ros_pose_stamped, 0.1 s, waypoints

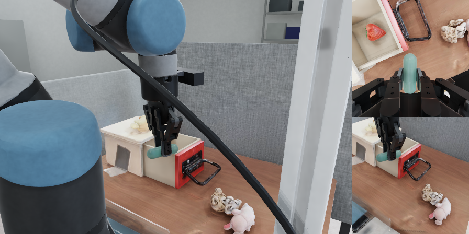R 275 37 123, 4 -2 -100, -44 -90 0, 21. Camera -158 -280 354, 80 52 -30, 55 -84 0
pose: {position: {x: 0.2749, y: 0.0374, z: 0.1233}, orientation: {x: 0.974, y: -0.224, z: 0.022, w: 0.004}}
gripper: {position: 0.0212}

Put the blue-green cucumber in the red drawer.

pose: {position: {x: 0.2933, y: 0.0423, z: 0.1301}, orientation: {x: 0.938, y: -0.346, z: 0.009, w: 0.001}}
gripper: {position: 0.0001}
